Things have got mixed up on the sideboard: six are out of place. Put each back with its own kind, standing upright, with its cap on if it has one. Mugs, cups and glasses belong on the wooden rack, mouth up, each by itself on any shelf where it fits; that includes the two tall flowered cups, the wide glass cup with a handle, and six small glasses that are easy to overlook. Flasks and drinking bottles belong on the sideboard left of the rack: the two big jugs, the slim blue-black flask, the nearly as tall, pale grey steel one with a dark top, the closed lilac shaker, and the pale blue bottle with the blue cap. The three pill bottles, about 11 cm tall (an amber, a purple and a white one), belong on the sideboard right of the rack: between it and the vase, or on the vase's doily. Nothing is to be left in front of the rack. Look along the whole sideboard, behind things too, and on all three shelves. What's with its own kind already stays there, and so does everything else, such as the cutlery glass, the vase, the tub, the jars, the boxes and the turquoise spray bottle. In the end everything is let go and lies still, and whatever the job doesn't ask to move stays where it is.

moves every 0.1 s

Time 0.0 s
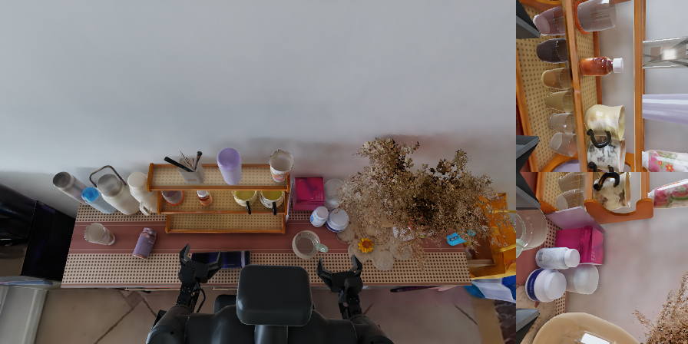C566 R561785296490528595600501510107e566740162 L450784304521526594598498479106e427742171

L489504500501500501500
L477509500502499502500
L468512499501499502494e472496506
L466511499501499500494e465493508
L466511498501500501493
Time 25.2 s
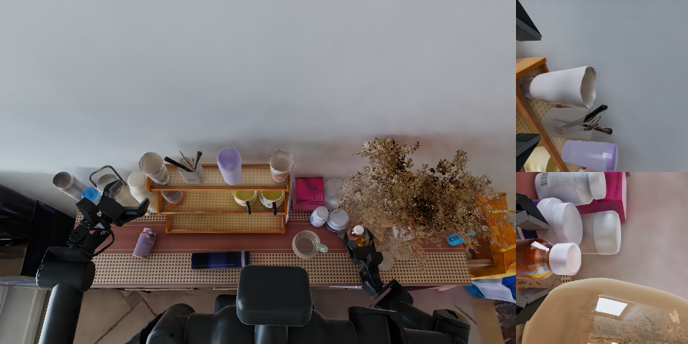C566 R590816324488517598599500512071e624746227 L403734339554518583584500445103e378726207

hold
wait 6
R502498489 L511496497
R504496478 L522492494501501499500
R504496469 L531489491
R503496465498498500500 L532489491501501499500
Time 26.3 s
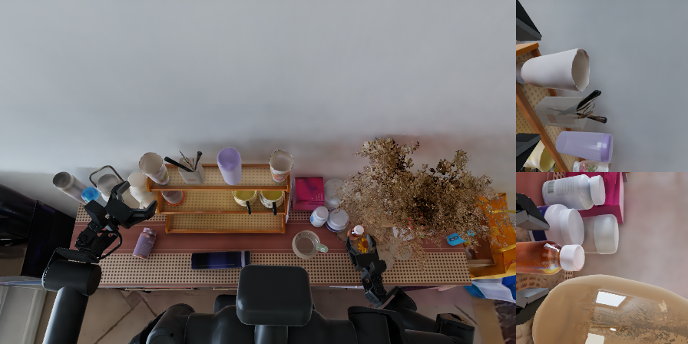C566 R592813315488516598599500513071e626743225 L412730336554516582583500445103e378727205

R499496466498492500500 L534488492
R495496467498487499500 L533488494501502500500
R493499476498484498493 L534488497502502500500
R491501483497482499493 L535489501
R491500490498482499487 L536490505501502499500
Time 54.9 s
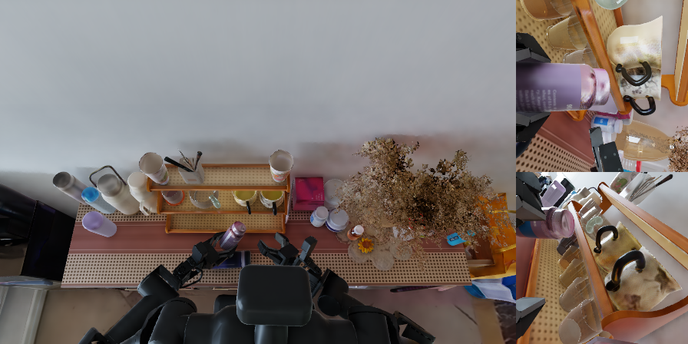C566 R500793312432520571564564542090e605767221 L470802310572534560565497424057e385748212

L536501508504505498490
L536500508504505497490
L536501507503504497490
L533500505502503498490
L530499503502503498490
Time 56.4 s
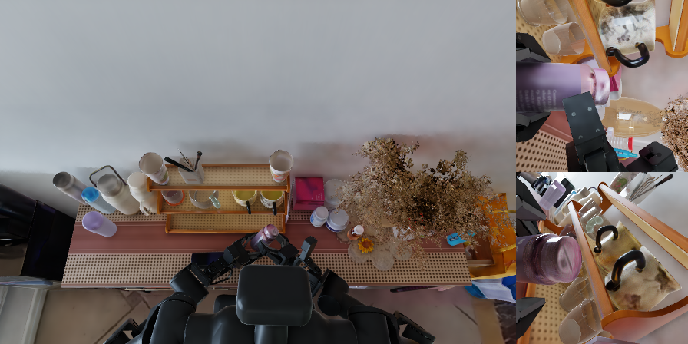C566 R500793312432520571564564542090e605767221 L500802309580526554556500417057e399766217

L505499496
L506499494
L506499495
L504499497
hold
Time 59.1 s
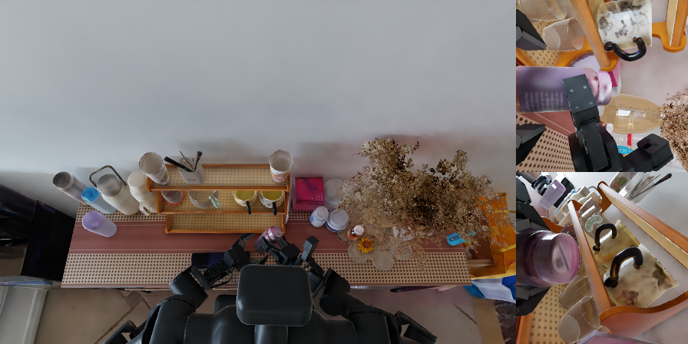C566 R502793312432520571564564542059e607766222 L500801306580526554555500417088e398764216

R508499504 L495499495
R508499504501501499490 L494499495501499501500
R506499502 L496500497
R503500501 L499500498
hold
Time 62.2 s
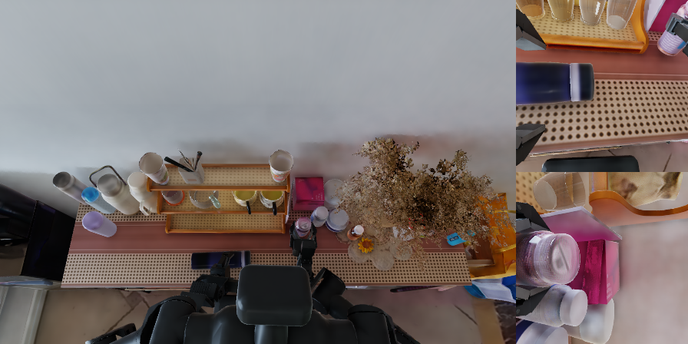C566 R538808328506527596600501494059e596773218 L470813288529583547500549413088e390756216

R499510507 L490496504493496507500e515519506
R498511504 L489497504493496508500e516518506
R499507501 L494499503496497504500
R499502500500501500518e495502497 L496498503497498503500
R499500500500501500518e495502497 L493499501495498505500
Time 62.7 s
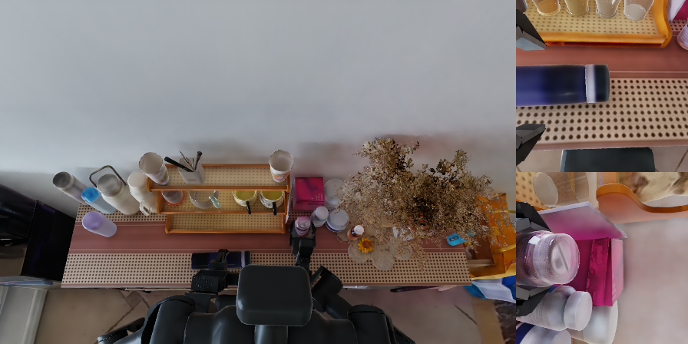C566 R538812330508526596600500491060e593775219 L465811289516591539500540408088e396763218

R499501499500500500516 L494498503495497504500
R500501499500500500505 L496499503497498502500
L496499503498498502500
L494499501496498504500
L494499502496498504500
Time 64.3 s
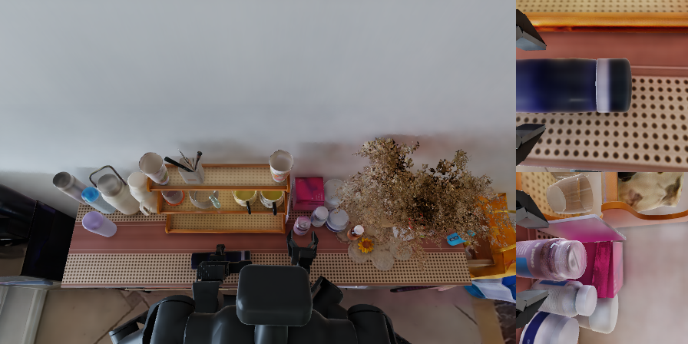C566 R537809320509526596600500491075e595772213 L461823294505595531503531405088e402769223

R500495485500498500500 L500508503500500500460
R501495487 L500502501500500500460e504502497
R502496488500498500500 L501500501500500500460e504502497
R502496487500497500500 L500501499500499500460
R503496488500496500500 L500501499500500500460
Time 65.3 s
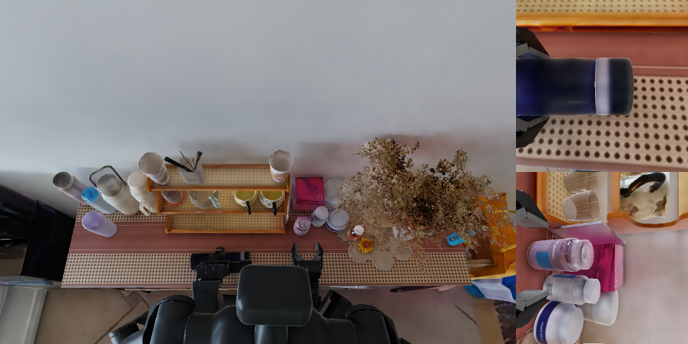C566 R540807309501527596600500499075e604764206 L460822294504595531503530405065e402769222

R500498500 L495492505503498498490
R500497501 L494492504503498498490
R500497501 L495492504503499498490
L495493504502499499490
L494493504502499499490
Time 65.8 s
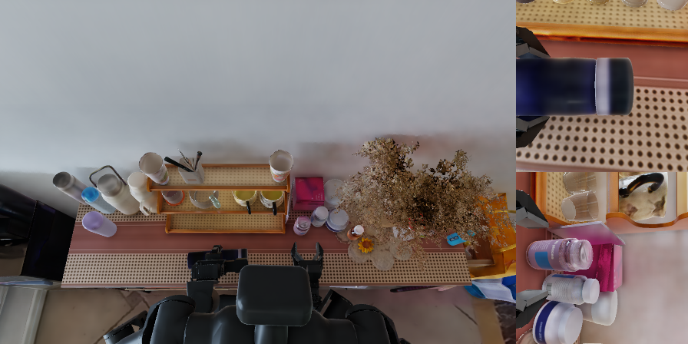C566 R540806309501527596600500499075e604764206 L458819296507594534506533406065e399767222

L496494503
L498496502
L500498501
L500498501
L500498501
L500498502
L500498502
L500498501
hold
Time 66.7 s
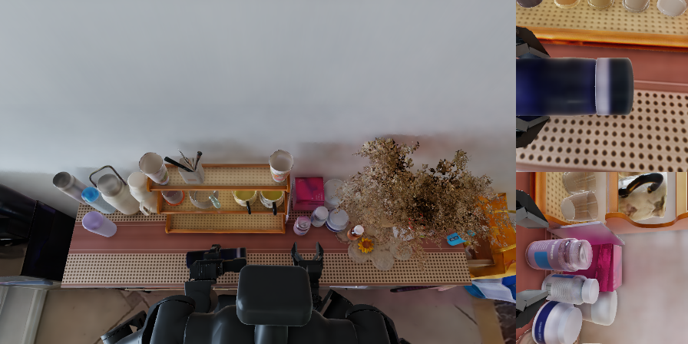C566 R540806309501526596600500499075e604764206 L457818297507593535507534406065e397765221

hold
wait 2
L490493506505497496490
L480487512509495493490
L471484512510493493490
L470484512510493492490
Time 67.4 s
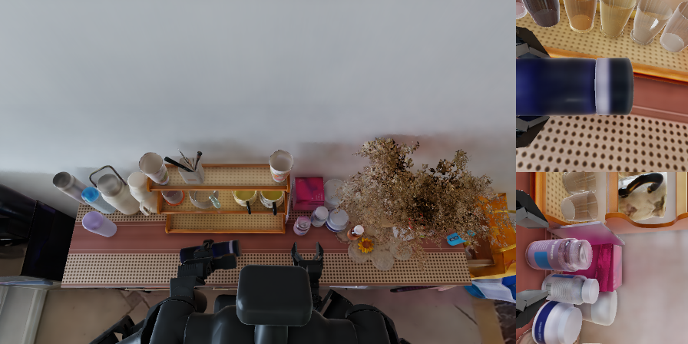C566 R540806309501526596600500499075e604764206 L450813302515587547519544412065e392758215

L468485511510493492490
L465486511510492492490
L464487509509491491490
L463488509509491491490
L463489508509490491490
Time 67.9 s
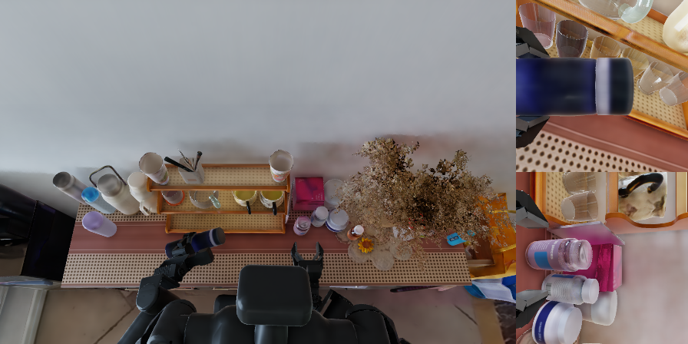C566 R540806309501526596600500499075e604764206 L438805309523575562536553423065e393748198

L462490508509489490490
L463490508509489489490
L462489508510490489490
L462489506510490488490
L461490505509489488490
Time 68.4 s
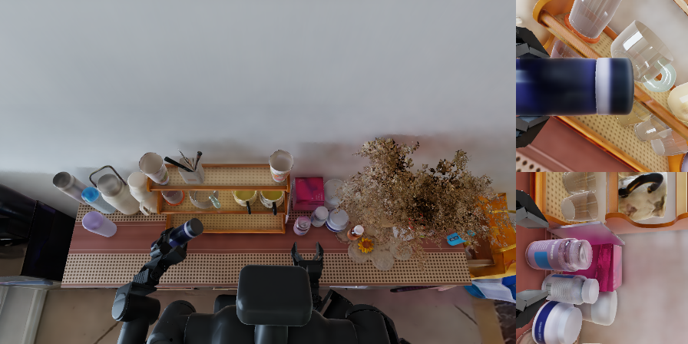C566 R540806309501526596600500499075e604764206 L419799315526556579562553442065e405749187

L462489506509489488490
L463488507510490487490
L463489506510490487490
L463490505510491487490
L464490506510491486490e500508507
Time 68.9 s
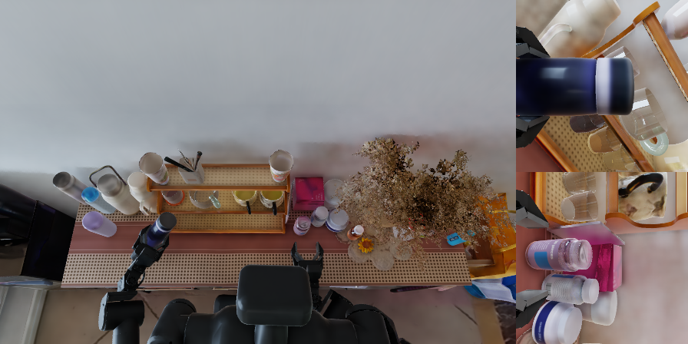C566 R540806309501526596600500499075e604764206 L401793318523537590583542462065e411756187

L463491506510491486490e497508509
L464493506510492487490
L464493507511491487490
L465495509512491486490
L467497511512492486490e498516520
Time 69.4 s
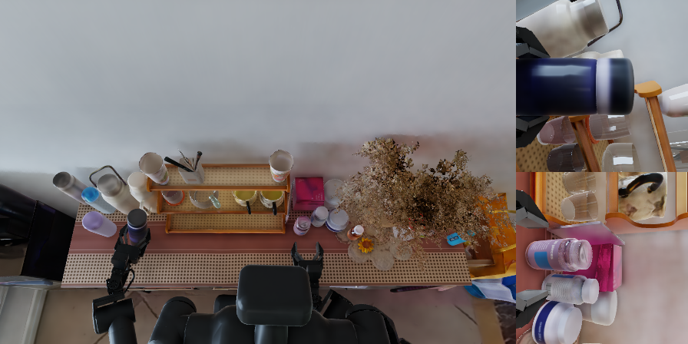C566 R540806309501526596600500499075e604764206 L384790322515515598595523482065e413762194

L472501512510492487490e496513520
L478503512508494489490
L485503511507495491490
L488503510506496493490
L491505510506496494490
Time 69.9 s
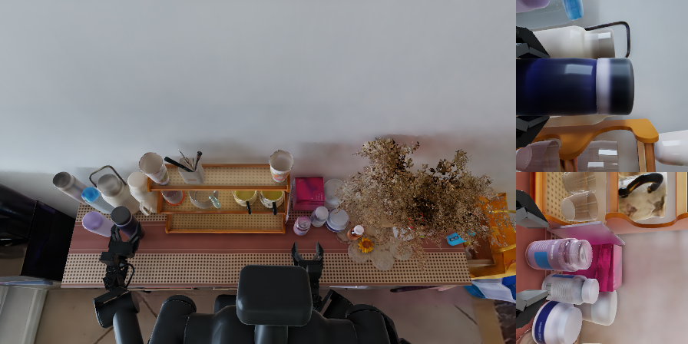C566 R540806309501526596600500499075e604764206 L375792326508503600599509492065e413768202

L491505510506496494490
L496502506504498496490e495502508
L497502505502499498490e493499505
L497506504501499498490
L496506504502499497490
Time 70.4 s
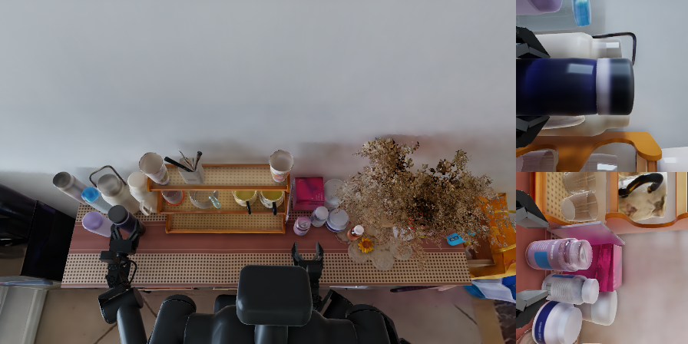C566 R540806309501526596600500499075e604764206 L372796330503497600600502497065e413771207

L498502503503499498490
L498503502
L499505501e495499503
L499506501e494498503
L499505501
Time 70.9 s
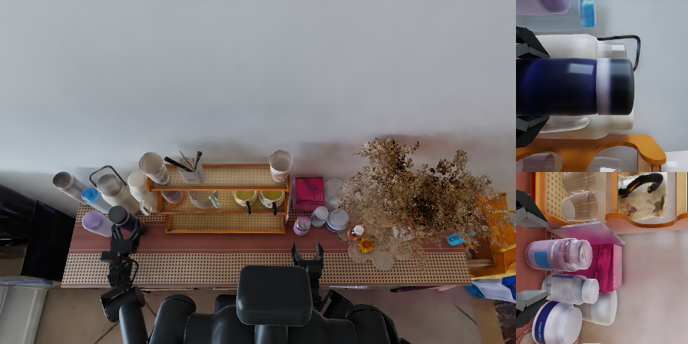C566 R540806309501526596600500499075e604764206 L371798330502495600600500498065e412771210

L500502500500500499526
L500498501501500500526
L500498500501500500522
L499501500500500500507
hold
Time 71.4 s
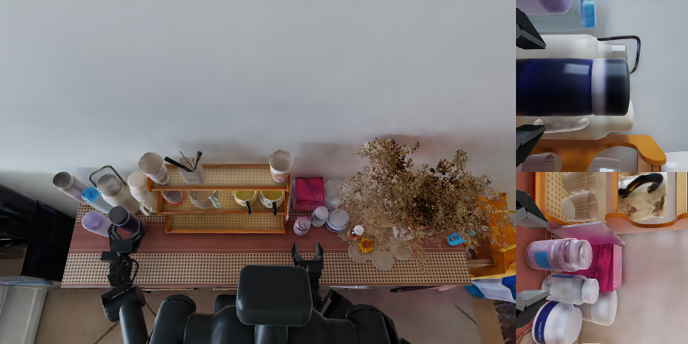C566 R540806309501526596600500499075e604764206 L371798331502495600600500498090e412772210

hold
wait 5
L501501488
L501501476
L500503469
L500503470498499500500
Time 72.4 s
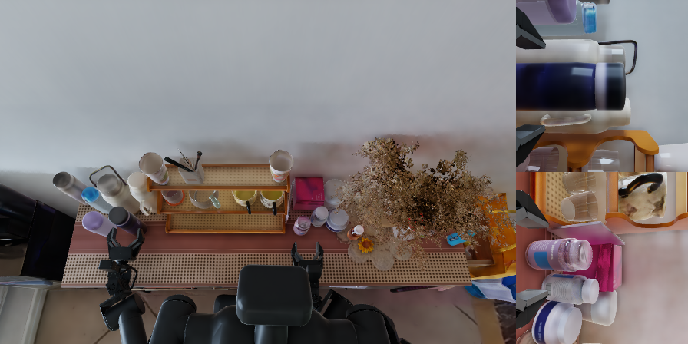C566 R540806309501526596600500499075e604764206 L371798322502495600600500498090e413770205

L500502476497499500500e498487479
L500500481497500500500e494486482
L501500484496501500500
L500499485496500500500
L499498486495500500500
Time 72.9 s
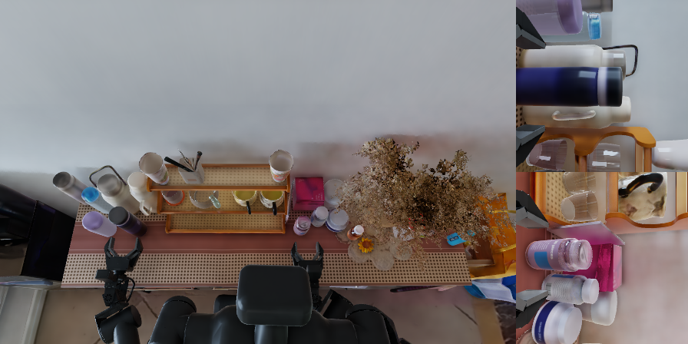C566 R540806309501526596600500499075e604764206 L371798314502500600600500498090e412764196

L500498488495500500500
L500498489496500501500
L499499493
L499499494498499500500e493489493
L499498494497499500500e492487491
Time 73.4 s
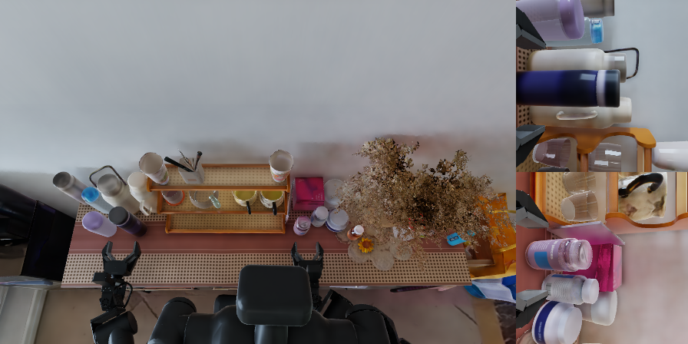C566 R540806309501526596600500499075e604764206 L371797310501505600600500499090e410759192

L502499492496501500500
L500499492496500500500
L499499495
L499499498
hold
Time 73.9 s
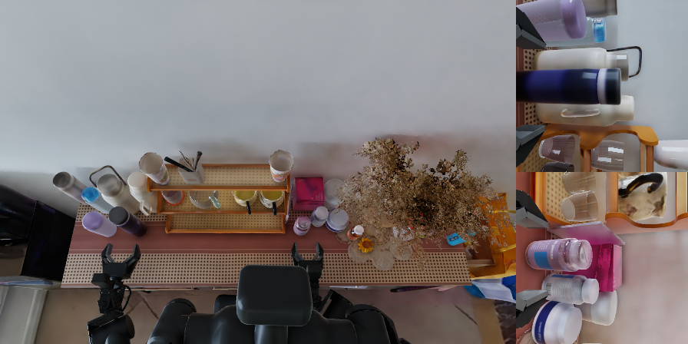C566 R540806309501526596600500499075e604764206 L371796308502509600600500498090e409755189

hold
hold
hold
hold
hold
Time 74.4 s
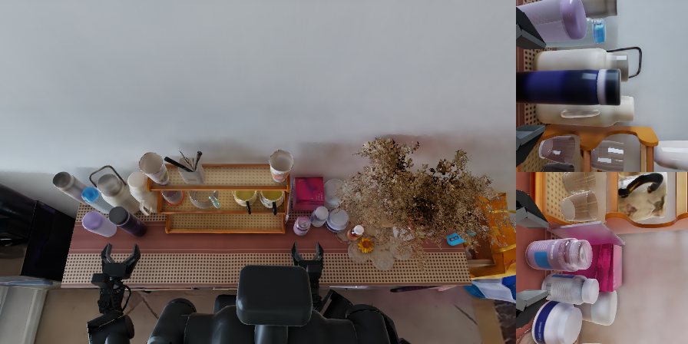C566 R540806309501526596600500499075e604764206 L371796308502509600600500498090e409755189

hold
hold
hold
hold
hold
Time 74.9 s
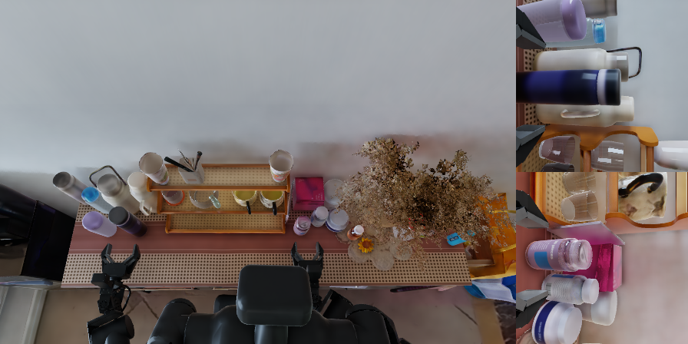C566 R540806309501526596600500499075e604764206 L371796308502509600600500498090e409755189

done
